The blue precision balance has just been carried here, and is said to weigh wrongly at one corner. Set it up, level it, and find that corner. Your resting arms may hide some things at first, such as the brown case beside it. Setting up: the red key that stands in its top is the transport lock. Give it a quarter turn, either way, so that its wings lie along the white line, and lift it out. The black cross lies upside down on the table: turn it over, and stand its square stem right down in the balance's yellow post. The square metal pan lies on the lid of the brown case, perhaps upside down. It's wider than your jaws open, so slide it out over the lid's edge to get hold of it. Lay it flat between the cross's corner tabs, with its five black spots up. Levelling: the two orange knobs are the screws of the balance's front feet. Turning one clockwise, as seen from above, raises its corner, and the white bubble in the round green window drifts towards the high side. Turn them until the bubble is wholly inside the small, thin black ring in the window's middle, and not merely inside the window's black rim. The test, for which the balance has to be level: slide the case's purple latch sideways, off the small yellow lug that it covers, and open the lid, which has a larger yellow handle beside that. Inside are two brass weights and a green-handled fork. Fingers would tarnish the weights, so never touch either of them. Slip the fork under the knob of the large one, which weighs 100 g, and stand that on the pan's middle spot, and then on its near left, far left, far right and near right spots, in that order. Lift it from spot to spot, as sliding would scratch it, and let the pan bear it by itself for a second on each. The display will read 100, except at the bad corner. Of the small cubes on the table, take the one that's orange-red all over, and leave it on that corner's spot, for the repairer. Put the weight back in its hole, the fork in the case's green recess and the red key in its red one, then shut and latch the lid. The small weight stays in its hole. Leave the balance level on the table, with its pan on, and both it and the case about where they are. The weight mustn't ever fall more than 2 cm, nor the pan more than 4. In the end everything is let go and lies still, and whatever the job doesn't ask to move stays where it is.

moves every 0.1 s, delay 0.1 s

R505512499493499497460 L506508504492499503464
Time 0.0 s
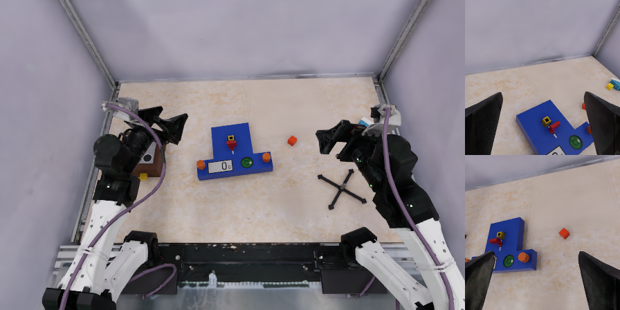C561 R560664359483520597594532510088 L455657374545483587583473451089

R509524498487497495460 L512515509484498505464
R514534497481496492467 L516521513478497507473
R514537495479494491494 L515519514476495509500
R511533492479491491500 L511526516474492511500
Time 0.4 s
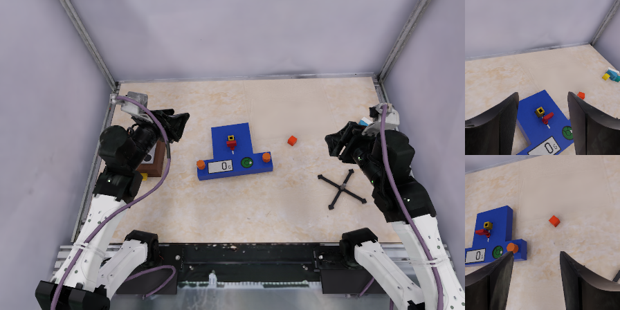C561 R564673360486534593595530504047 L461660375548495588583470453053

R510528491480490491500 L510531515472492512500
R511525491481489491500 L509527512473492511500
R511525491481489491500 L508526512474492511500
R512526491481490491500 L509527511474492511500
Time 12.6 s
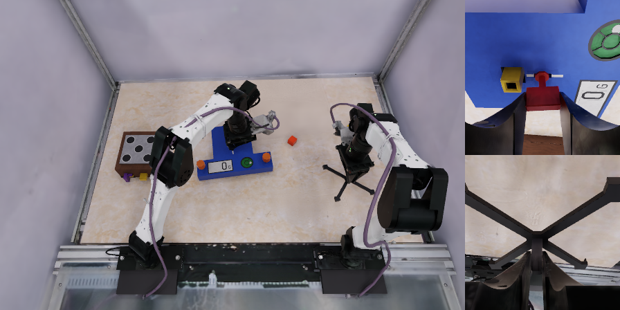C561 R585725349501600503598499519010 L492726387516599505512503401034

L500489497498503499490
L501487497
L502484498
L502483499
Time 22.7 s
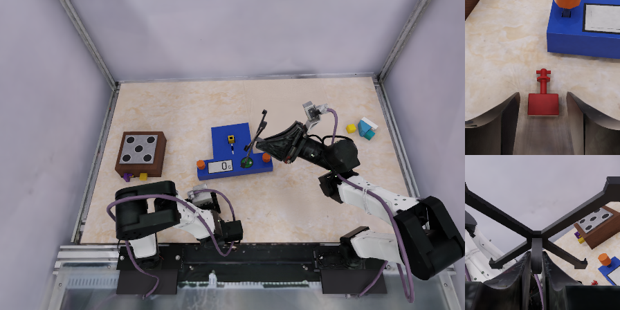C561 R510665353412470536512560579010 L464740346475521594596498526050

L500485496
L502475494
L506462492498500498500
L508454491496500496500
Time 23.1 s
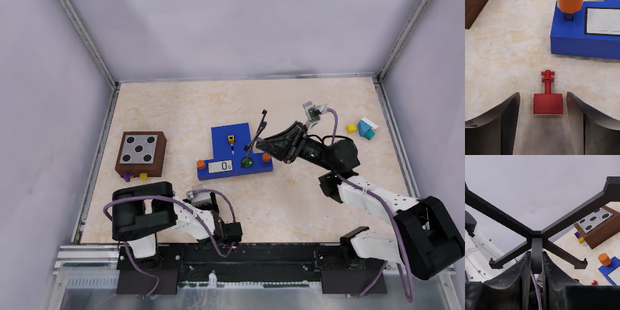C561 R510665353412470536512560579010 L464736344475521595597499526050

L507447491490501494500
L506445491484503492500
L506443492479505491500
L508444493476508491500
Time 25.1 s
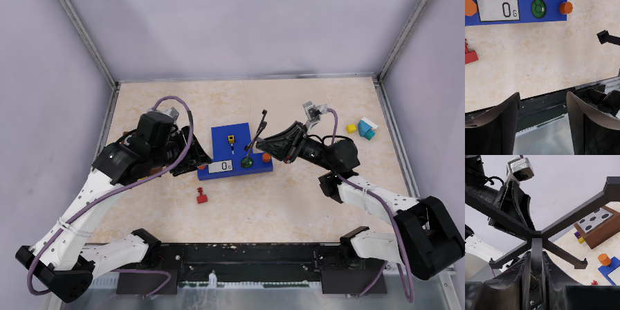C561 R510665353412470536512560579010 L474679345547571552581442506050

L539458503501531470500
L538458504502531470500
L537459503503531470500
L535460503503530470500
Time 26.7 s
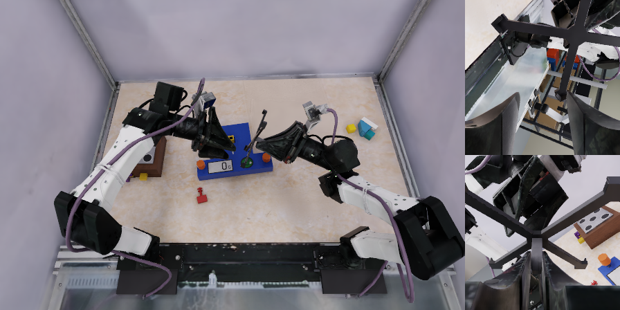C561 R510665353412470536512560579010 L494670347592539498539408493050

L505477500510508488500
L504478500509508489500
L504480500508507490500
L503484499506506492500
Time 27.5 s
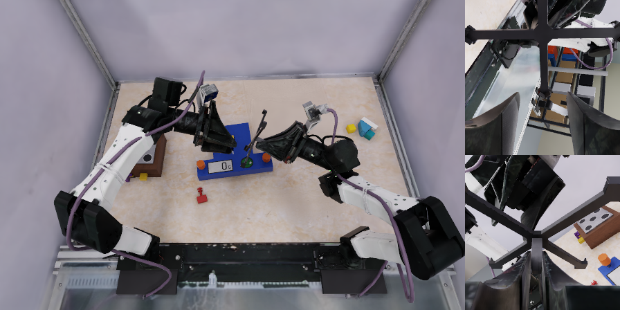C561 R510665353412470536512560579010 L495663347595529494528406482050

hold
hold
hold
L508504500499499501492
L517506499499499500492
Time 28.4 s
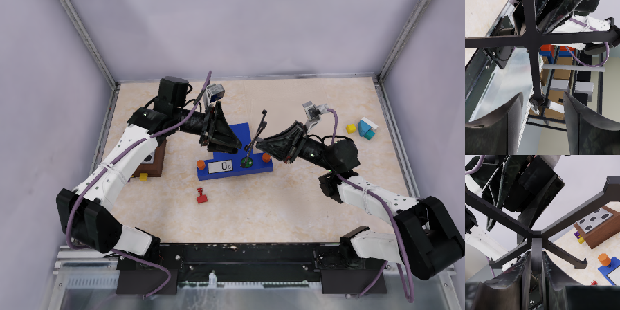C561 R510665353412470536512560579010 L499662346596526491524405480043

L515514503497497502500
L513514504497496503500
L512515505497496503500
L513514503497496503500
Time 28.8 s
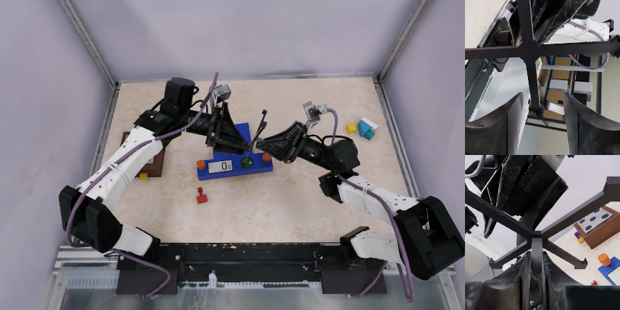C561 R510665353412470536512560579010 L503663345596525491523405481043

L513516503497497503500
L513516503497497503500
L513516504497497503500
L510515503498496503500
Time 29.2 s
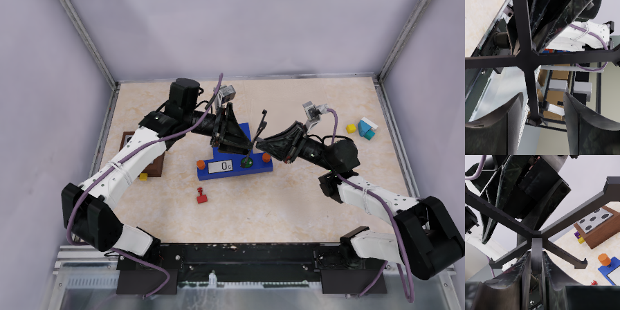C561 R510665353412470536512560579010 L506664345596525490523405481043

L507514503498496503500
L505513503498496503500
L504511503498496503500
L503511502498496503500
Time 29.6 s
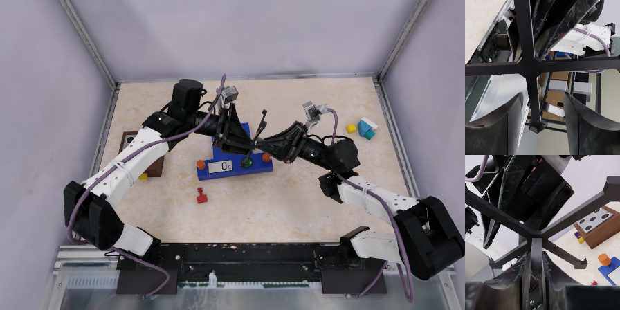C561 R510665353412470536512560579010 L508664345596525490523405481043

L503512502498497503500
L503510501498497503500
L502506501
L501502501
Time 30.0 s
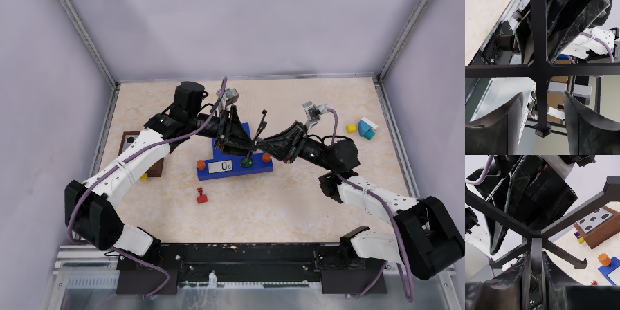C561 R510665353412470536512560579010 L508667346596527492526405483043

hold
hold
hold
hold
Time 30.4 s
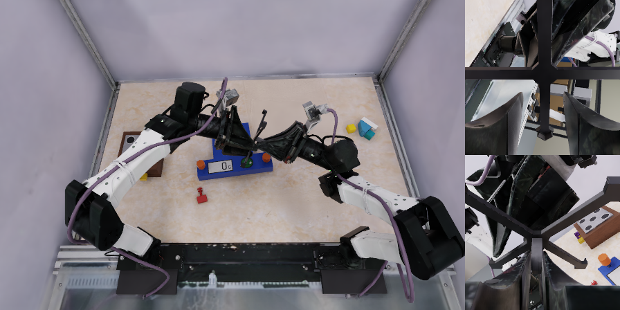C561 R510665353412470536512560579010 L509668346596528493527405484043

L499499499500501499460
L499499499500501499460
L499499499500501499470
L499500499500500500492
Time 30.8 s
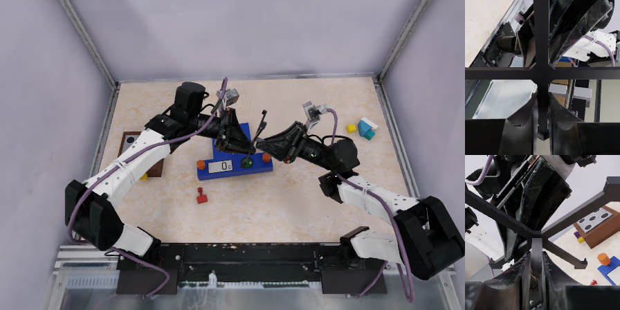C561 R510665353412470536512560579010 L509667346596528493526405484010

L499500499500501500492
L500500499500501500492
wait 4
R500499500500500501532
R500499500500500501532
R500499500500500501528
R500502501
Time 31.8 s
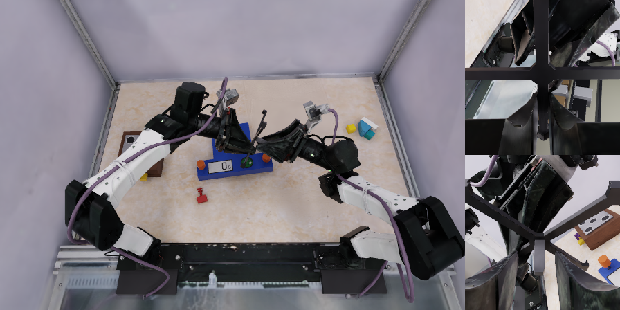C561 R510664353412469536512559580039 L509667346596528493526405483010

R499504501
R499505501
R499505501
R503506500
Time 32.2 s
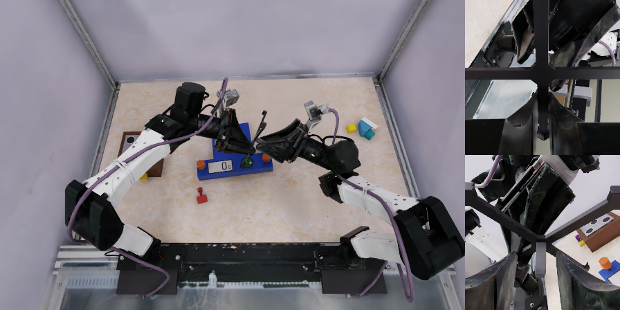C561 R510664353412468536511558580040 L509668346596528493526405483010

R507507498
R520512493 L495497502
R532517487 L490495504
R531516486 L490494503
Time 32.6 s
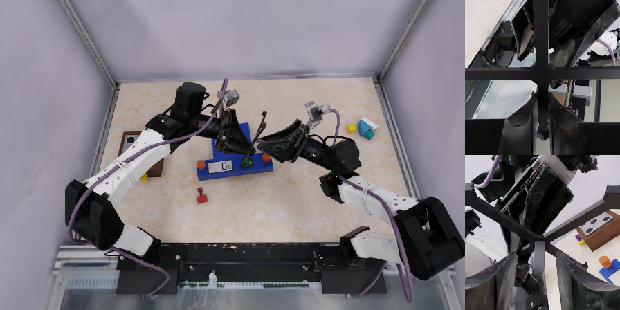C561 R512665353413468537512560579040 L508668345596528492526405484010

R527521489500501495500 L483492508502499500492
R522528493499503491500 L479491510
R521535497498505489500 L478491509503499501492
R521544504495508485500 L478498511505498505492
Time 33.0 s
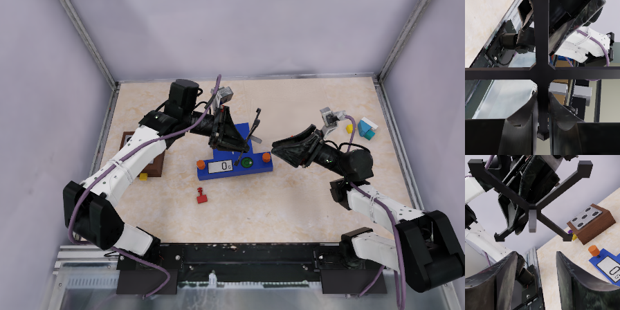C561 R521669352414470541517559579040 L504666348596528493527405483010

R519551508493510482500 L480506511508498509492
R515548508493508483500 L485509508507499509492
R515551509491509482500 L484518513509498513492
R516554512489511480500 L483526518510497517492
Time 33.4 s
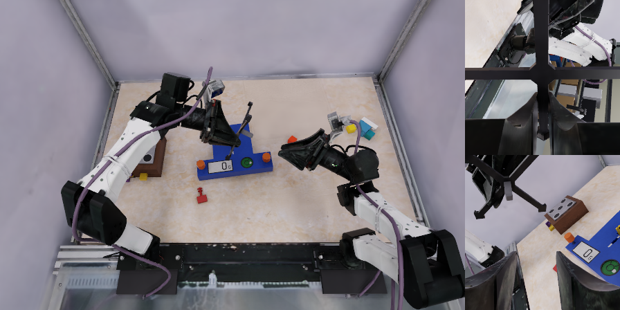C561 R527676355416481550532558575040 L499666351594533496531408478010

R519555514487513478500 L482533524512496520492
R522552516487514477500 L481537527512497522492
R523547517487514476500 L481540526512498524492
R524540518487514475500 L481540527512499525492
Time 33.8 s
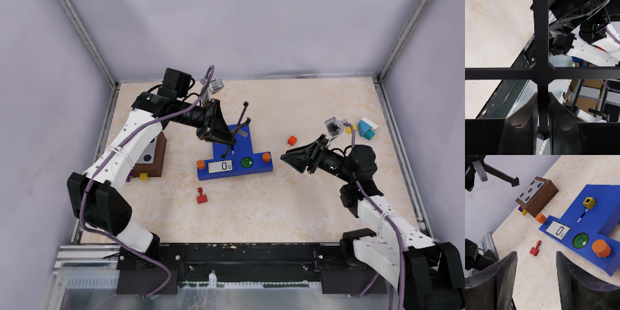C561 R531690358420501560549558564040 L496673357589546500544416469010

R525535516486513474500 L481540527512499525492
R526532513485512473500 L482540527512500525492
R527531510484511473500 L483540527512500525492
R528531506482510473500 L484539527512501526492
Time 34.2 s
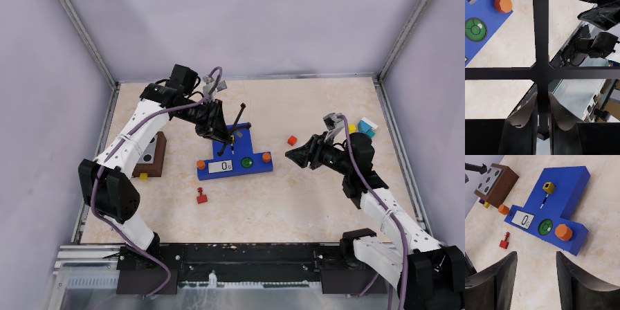C561 R537697365432524569569552550040 L492684365578563505559429461010

R528530502480508473500 L485538527512502526492
R528526499480507473500 L486537527512503526492
R529521497480506473500 L487536527512503525492
R530519493481505473500 L486536528512503525492
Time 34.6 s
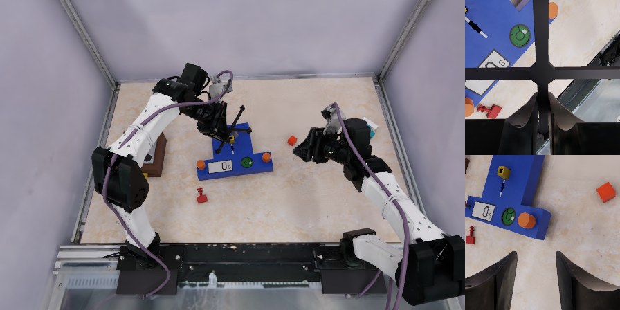C561 R544702369448550569585541534040 L490696373563577509571447453010

R531516490480503473500 L487535528512503525492
R533513488480502473500 L487533529512504525492
R525511487484501480500 L489522522510502520492
R524509484485500481500 L489520521509502519492
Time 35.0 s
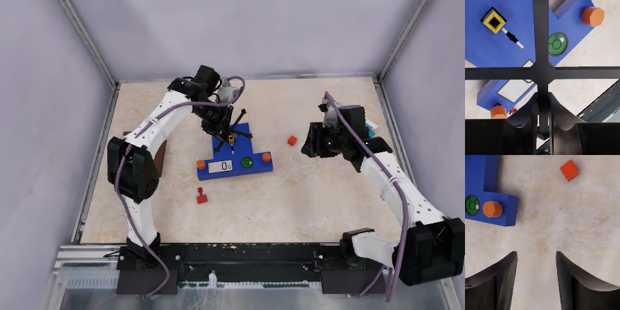C561 R552705370466571562594525523040 L489706380548587513577466445010

R522508482486499482500 L489516519509501517492
R521504485487499483500 L490515520509502516492
R515503489490498487500 L491512515507501513492
R514504488491498489500 L491511514506501512492
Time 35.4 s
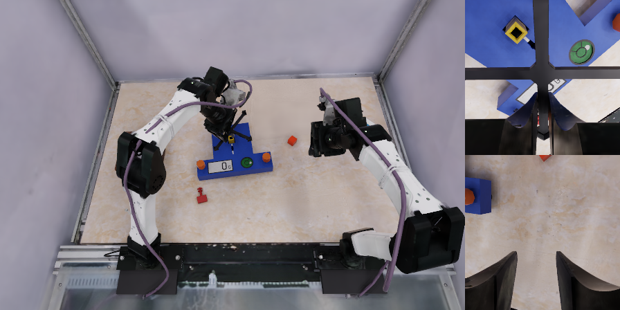C561 R558707369479581554597513519040 L487712384537591517578479441010

R513503488491498490500 L492508514507500511492
R512501490492498491500 L494506514507500510492
R511500491493498492500 L495506513506500510492
R510500491493498492500 L496506513506500509492
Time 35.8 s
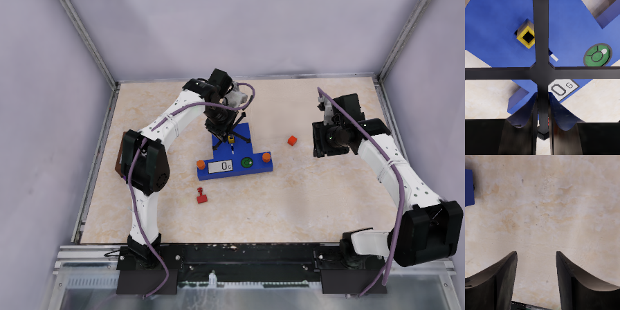C561 R561707367486586549598505518040 L486715386531593519578487439010

R510501490493498493500 L495506514506500509492
R509500491493498493500 L494506512506500509492
R507500491494498494500 L494503511506500508492
R505500492495498496500 L495500510505499506492
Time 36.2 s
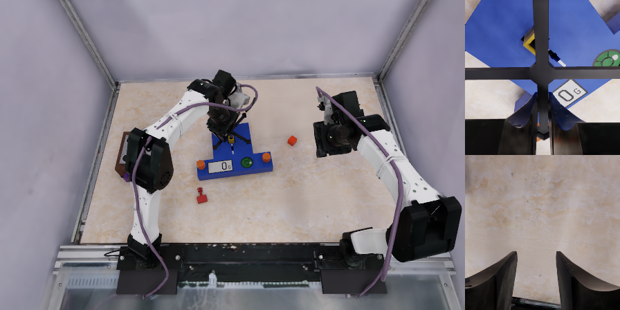C561 R564707367491588546598500518040 L486718388526595520578492438010

R503500492496498497500 L496498509505499504492
R502500493496498498500 L497497508505499503492
R501500494497498499500 L496498507504499504492
R500500494497498499500 L496498507504498503492
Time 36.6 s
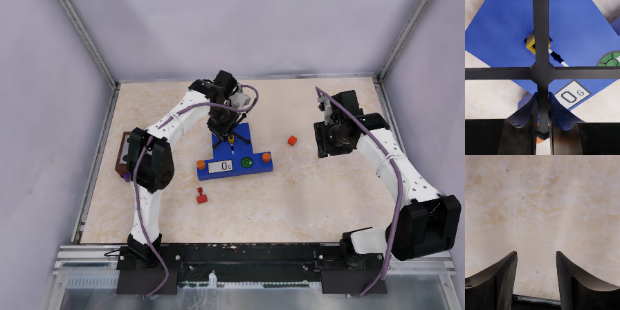C561 R565707366493589545598498518040 L486718389524595521577494437010

R500500495497498499500 L497498506504498503492
R500500496 L499498505503499502492
R500500498 L501498503
L501498502
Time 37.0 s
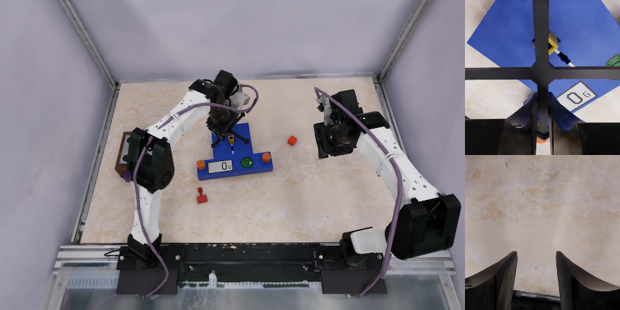C561 R565707365494590542598498519040 L485718390521595524578498437010

hold
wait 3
L501503499
L502506498498500500492
L503508497
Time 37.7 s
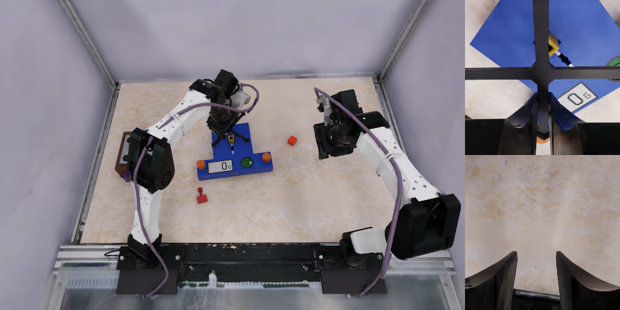C561 R565707364494591542598498520040 L485718391521594525578499437010

L503509496
L503509496
L502510496
L501513496
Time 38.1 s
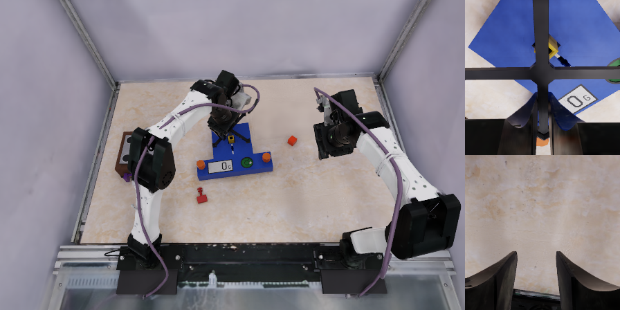C561 R565707364494591542598498520040 L486719391521595525578499437010

L500515495
L500518494497500500492
L499519493496500501492
L500519494497500500492
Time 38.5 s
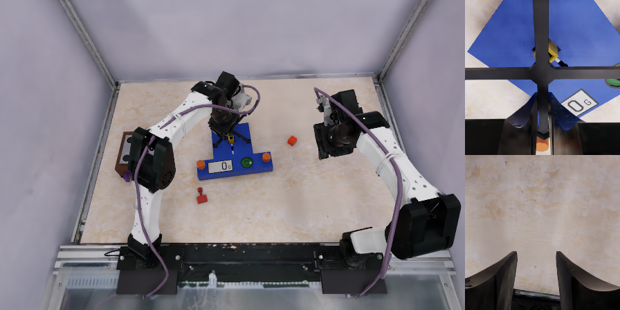C561 R565707364494591542598498520040 L486721391522594526578499437010

L500519494497500500492
L500520493497500500492
L499516493496500501492
L500500500500500500492
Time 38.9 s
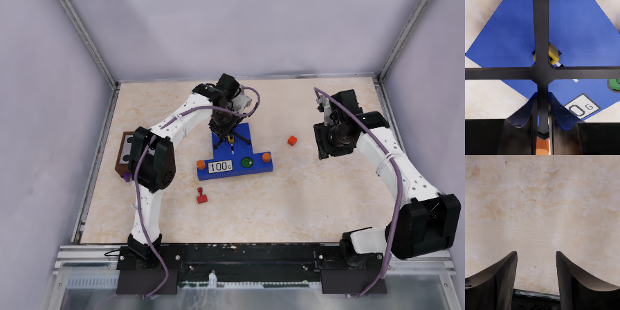C561 R565707364494591542598498520040 L486722391522594526578499437010

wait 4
L500502499
L498495495498500501492
L496489490496500501492
L496489490496500501492
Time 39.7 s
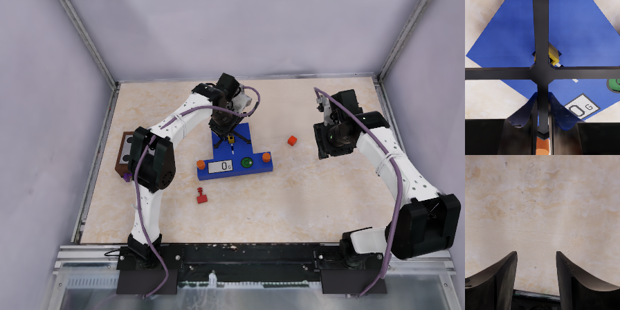C561 R565707365494590542598498520040 L486722392522594526578499437010

L496492490495500501492
L496497490495500501492
L497498491496500501492
L497500492496500501492
